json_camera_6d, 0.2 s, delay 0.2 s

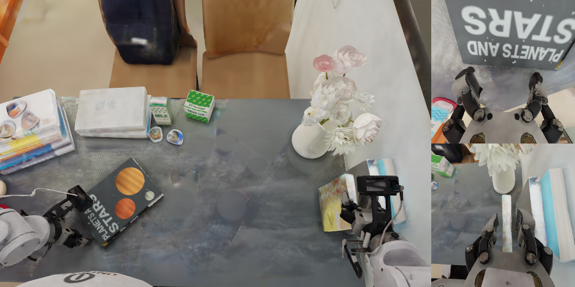R 326 123 661, 2 -49 87, 100 0 -2, 37. L -410 253 828, 12 22 97, 75 62 -23, 104. Camera 871, -2 -37 -93
{"right": {"position": [0.326, 0.123, 0.661], "rotation": [-0.009, -0.872, -0.489, 1.000, 0.000, -0.018], "gripper": 0.037}, "left": {"position": [-0.410, 0.253, 0.828], "rotation": [0.649, -0.755, 0.095, 0.751, 0.617, -0.233], "gripper": 0.104}}

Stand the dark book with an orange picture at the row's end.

{"right": {"position": [0.310, 0.091, 0.632], "rotation": [0.026, -0.747, -0.664, 0.999, 0.005, 0.034], "gripper": 0.037}, "left": {"position": [-0.434, 0.230, 0.820], "rotation": [0.752, -0.657, -0.043, 0.658, 0.753, 0.015], "gripper": 0.059}}
